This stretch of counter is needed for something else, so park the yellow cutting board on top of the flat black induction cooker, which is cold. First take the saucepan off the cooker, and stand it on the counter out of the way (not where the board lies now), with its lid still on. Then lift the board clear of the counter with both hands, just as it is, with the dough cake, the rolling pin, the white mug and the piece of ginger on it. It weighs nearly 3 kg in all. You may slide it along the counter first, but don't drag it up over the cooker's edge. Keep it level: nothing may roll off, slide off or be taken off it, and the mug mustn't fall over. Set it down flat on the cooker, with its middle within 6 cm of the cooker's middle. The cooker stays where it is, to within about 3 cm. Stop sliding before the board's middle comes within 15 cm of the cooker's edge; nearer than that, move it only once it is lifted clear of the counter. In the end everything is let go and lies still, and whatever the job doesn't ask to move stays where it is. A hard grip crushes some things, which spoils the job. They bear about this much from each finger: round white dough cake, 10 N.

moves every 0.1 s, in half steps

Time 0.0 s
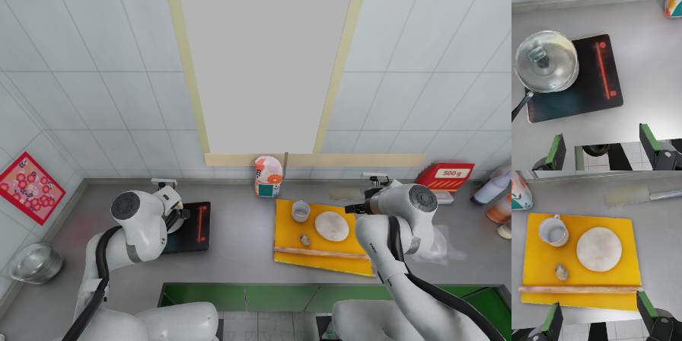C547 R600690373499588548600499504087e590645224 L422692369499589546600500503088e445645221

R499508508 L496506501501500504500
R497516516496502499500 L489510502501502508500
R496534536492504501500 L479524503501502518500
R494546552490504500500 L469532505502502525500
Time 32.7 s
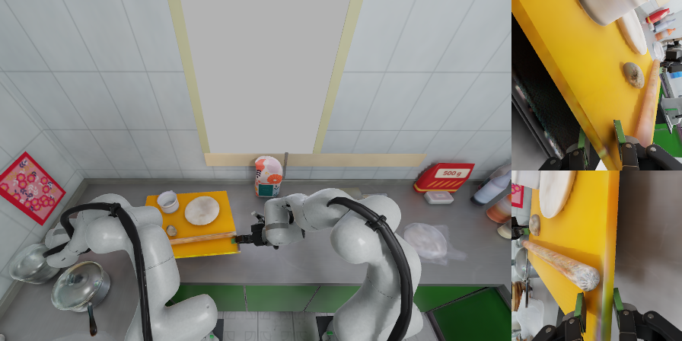C547 R472760376414551511551580533035e570631324 L362759382586546522550418474034e398664342

R417488513 L431490503
R435486512 L449490502
R445494512 L459498502
R454502511 L467506501
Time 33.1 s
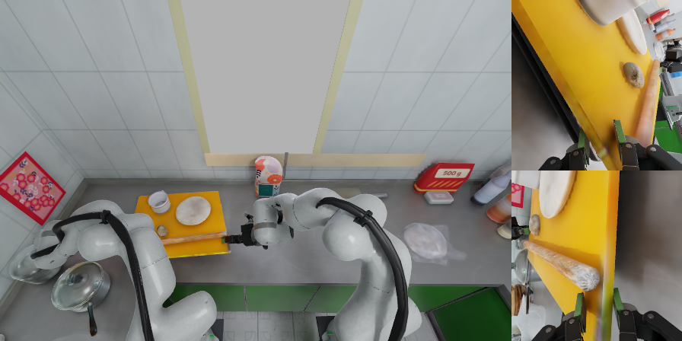C547 R461761376414551511551579533035e566635328 L351760382586546522550418474034e390671339

R462502512 L475504502
R468506511 L482510499
R478506511 L492508501
R478510511 L491512503e482514487
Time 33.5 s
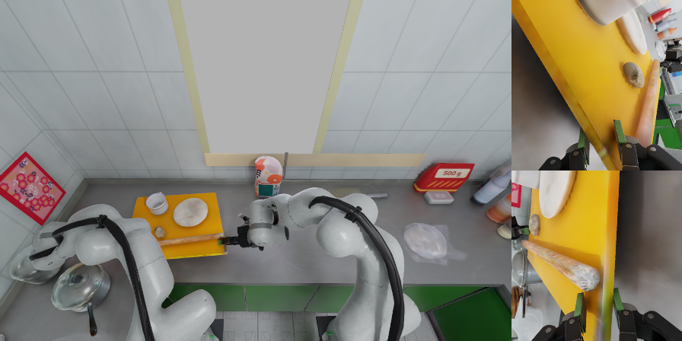C547 R457765377415551511551579532035e563639331 L348765382586546521550418474034e386676338

R478504511 L492508499e482508487
R482498511502500502490 L494500497500500498490
R486496510500500502490 L498498498498500498490
R488502510497500504490 L502504498496500497490
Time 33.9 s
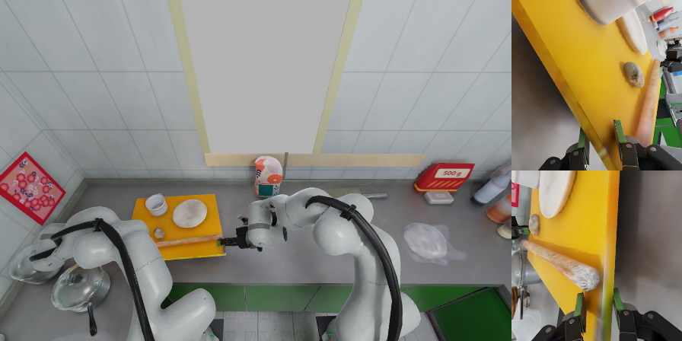C547 R456767377415551511551580532034e562641333 L346767382586546521551418474034e384678337

R488502510495500503490 L502506498
R488504510493500503490 L502504498495500495490
R489508508494500501490 L502504498492500497490
R489508508 L502504498494500497490
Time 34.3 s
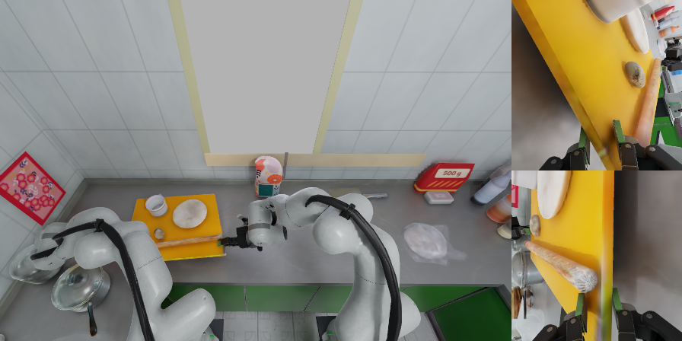C547 R456768377414551509551581529033e562641334 L346768382586547519550417477033e384680337

R489508508 L504504499
R489508508 L504504499
R489508508 L504504499
R489508508 L504504499
R489508508 L504504499
R489508508 L504504499
R489508508 L504504499
R489508508 L504504499
R493504505500500502520 L502502498498498498521
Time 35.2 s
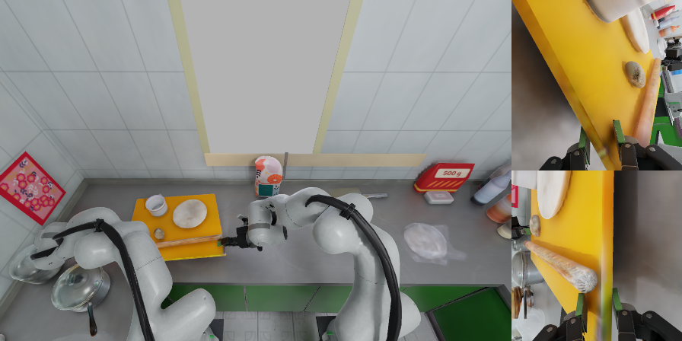C547 R456768377414551509551581529033e562641334 L346768382586547518550417477033e384680337

R500500500500500502520 L500500500498498498521
R506498501500500502520 L494498499498498498521
R516498501498500500514 L485498495498498500515
R532486501 L467490489498498498506
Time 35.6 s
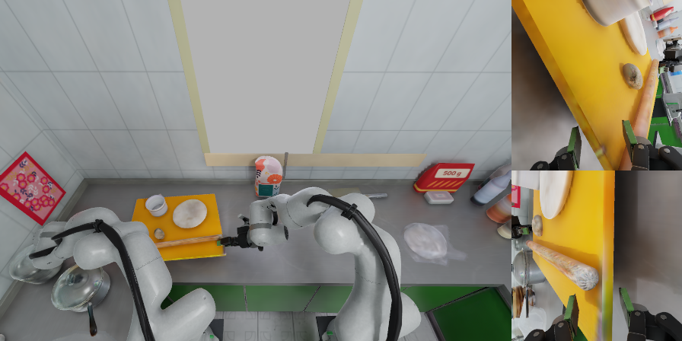C547 R457767377414550508550582529053e563640332 L345766382587546518550416477054e382680336

R543476497 L456484485
R545454495 L454462486
R537438496 L461446490
R523438498 L479442495
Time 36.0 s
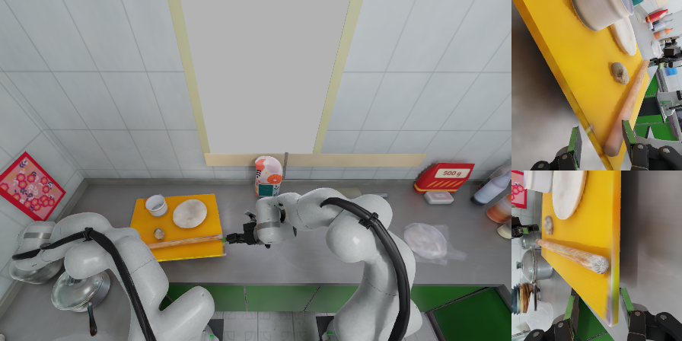C547 R465756376414550508550582529053e568632324 L337756380587546519549416477053e378682331

R514446498 L486450496
R506470499 L495472495
R506484501 L495486495
R504498501 L495500495
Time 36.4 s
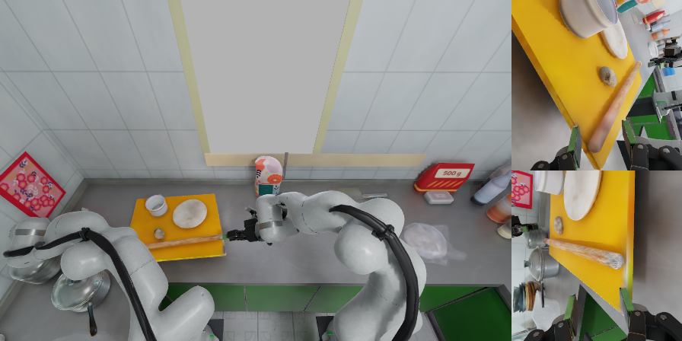C547 R466749375414550508550582529053e570628318 L336749380587546518549416477053e377679330

R504502503 L497504495
R504502503 L497506495
R504504503 L497506495
R502504502 L497508495
R502504502 L497508495
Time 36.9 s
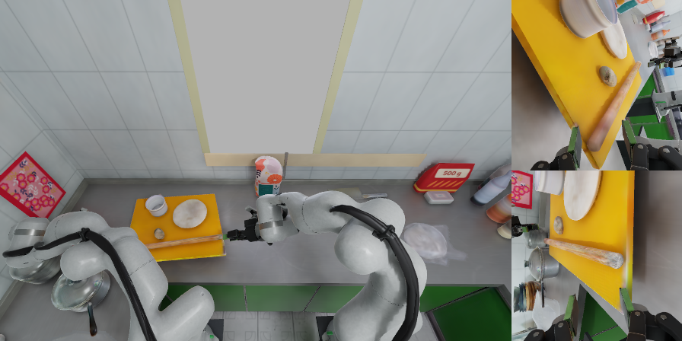C547 R466749375414550508550582528053e570628318 L336749380587546519549416478053e377679330

R502502502 L498506498
hold
hold
hold
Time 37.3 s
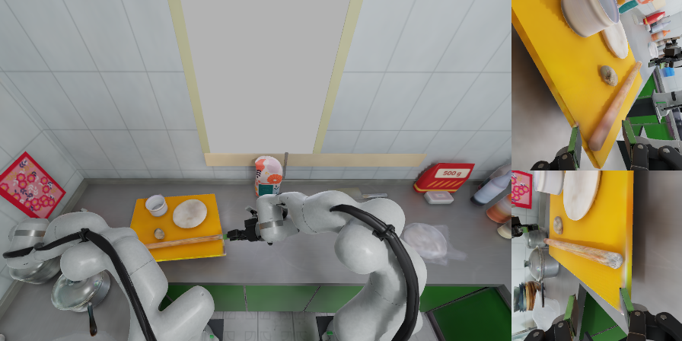C547 R466749376414550508550582528053e571628318 L336750380587545519549416478053e377679330

hold
hold
hold
hold
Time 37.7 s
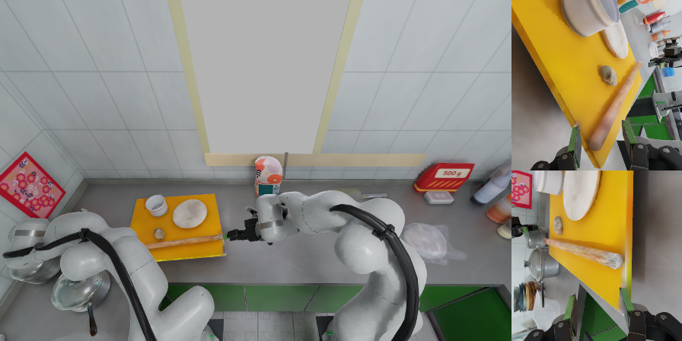C547 R466749376414550508550582528053e571628318 L336750380587546519549416478053e377679330

hold
hold
hold
hold
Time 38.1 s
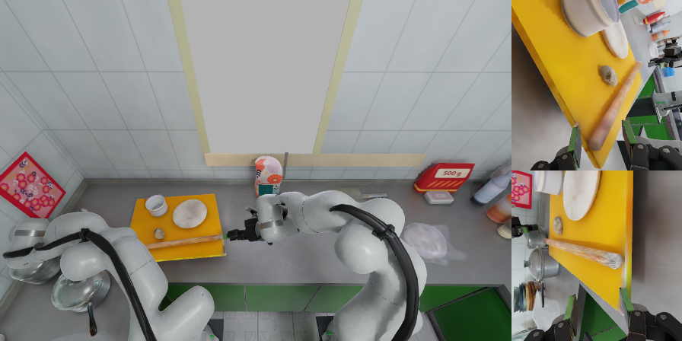C547 R466749376414550508550582528053e571628318 L336750380587545519549415478053e377679330

hold
hold
hold
hold
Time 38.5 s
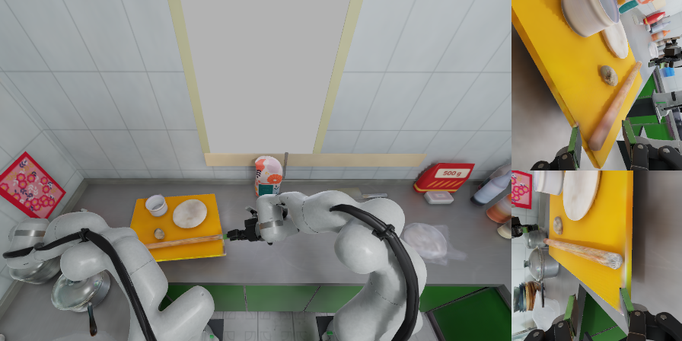C547 R466749376414550508550582528053e571628318 L336750380587545519549415478053e377679330

done
